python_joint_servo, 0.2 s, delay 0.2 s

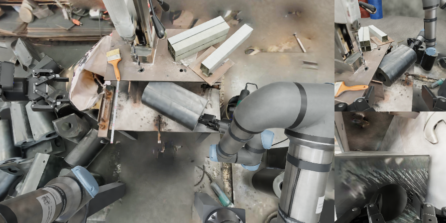R joints -89 -154 -130 54 150 45, 449 -206 64, 31 87 -39, -15 -36 -92, 56. L joints -42 -83 -121 -107 41 -222, 429 282 366, 27 -82 -50, -95 -31 0, 82. Camera 213 -112 893, 30 8 -95, 10 -99 -5
right.servo_j([-1.554, -2.686, -2.271, 0.945, 2.613, 0.785])
right.gripper.move(0.056)
left.servo_j([-0.740, -1.442, -2.106, -1.863, 0.717, -3.876])
left.gripper.move(0.082)

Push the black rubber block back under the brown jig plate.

right.servo_j([-1.541, -2.668, -2.246, 0.910, 2.629, 0.777])
right.gripper.move(0.057)
